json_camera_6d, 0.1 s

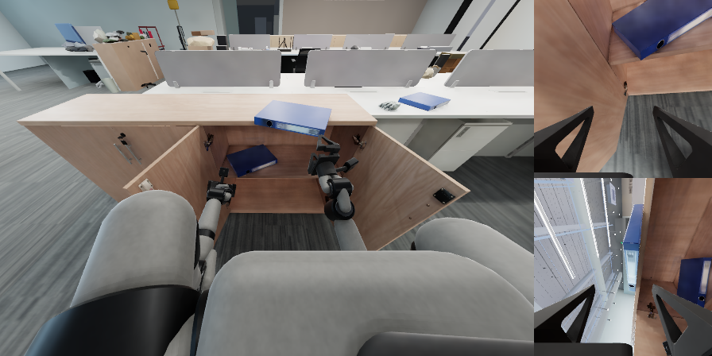R 184 -113 545, -9 -84 53, -2 53 85, 89. L -238 50 813, -17 -8 98, 97 17 18, 89. Base. Camera 1219, 0 -70 -72
{"right": {"position": [0.184, -0.113, 0.545], "rotation": [0.996, -0.064, 0.062, -0.018, 0.533, 0.846], "gripper": 0.089}, "left": {"position": [-0.238, 0.050, 0.813], "rotation": [0.183, -0.982, -0.053, 0.969, 0.171, 0.178], "gripper": 0.089}, "base": [0.000, 0.000, 0.000]}

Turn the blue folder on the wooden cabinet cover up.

{"right": {"position": [0.184, -0.113, 0.545], "rotation": [0.996, -0.064, 0.061, -0.017, 0.532, 0.846], "gripper": 0.089}, "left": {"position": [-0.238, 0.049, 0.813], "rotation": [0.183, -0.982, -0.055, 0.969, 0.170, 0.178], "gripper": 0.089}, "base": [0.009, 0.004, -0.001]}
